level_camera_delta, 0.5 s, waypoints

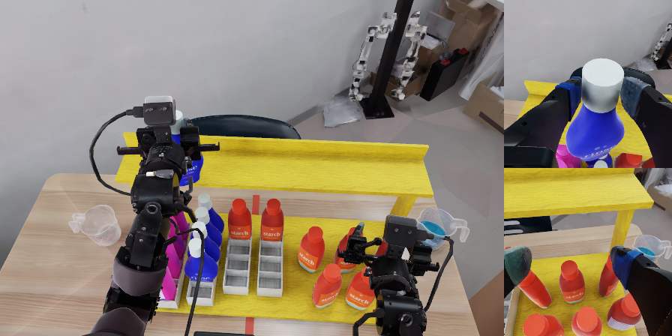R 242 622 385, 16 30 94, 99 -1 -17, 67. L -141 472 517, -4 20 98, 100 -1 4, 32. Camera 940, 0 76 65, 100 0 0

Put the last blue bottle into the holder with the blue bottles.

R500500500500500500501 L480553390503570501468
